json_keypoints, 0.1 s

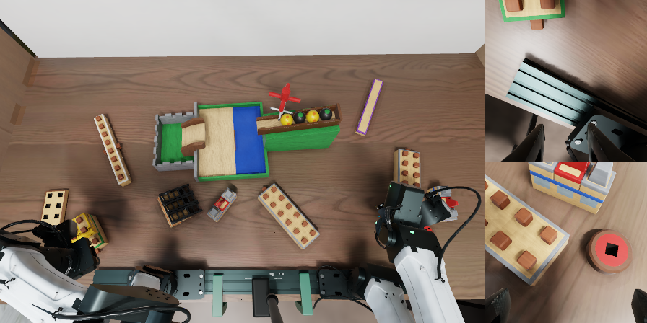R 160 -390 85, 21 -67 -71, -91 -40 10, 77. L 52 405 136, -2 -3 -100, 52 -86 1, 29. Camera 60 37 806, 34 2 -94, 0 -100 -2
{"right": {"points": [134.6, -309.8, 170.5, 204.6, -370.5, 80.0, 115.8, -409.1, 89.6]}, "left": {"points": [54.8, 408.4, 255.5, 64.7, 384.4, 135.8, 39.4, 426.3, 135.3]}}

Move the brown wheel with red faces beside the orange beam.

{"right": {"points": [119.6, -317.1, 148.1, 186.9, -391.7, 66.1, 91.9, -416.5, 69.6]}, "left": {"points": [56.5, 410.6, 264.6, 68.2, 389.3, 144.6, 43.5, 430.5, 144.5]}}
